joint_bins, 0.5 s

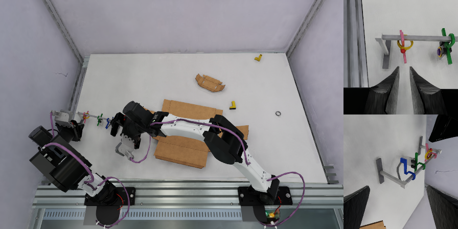R joints 64 133 106 -13 -21 -98, 261 276 92, 1 80 -61, 16 60 79, 85. L joints 52 85 27 22 58 33, 294 463 67, 93 -19 -31, -21 -98 -1, 14. Camera -167 21 946, 50 4 -87, 0 -100 -4

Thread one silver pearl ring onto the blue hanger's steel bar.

128 128 128 128 128 128 255 128 128 127 131 128 126 42
